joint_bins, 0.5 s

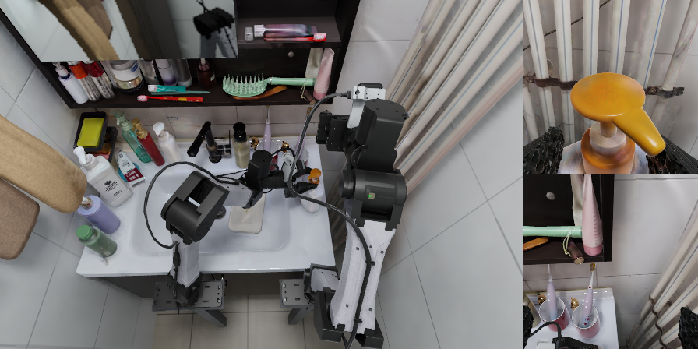R joints -10 64 108 -65 -4 -2, 265 -222 483, 93 -8 -37, -9 -100 0, 94. L joints -36 111 54 44 47 10, 312 -195 155, 9 -99 -14, -100 -9 0, 53. Camera -160 -32 946, 53 -1 -85, -2 -100 -1

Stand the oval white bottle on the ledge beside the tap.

128 128 128 128 128 128 255 128 128 127 129 127 128 143
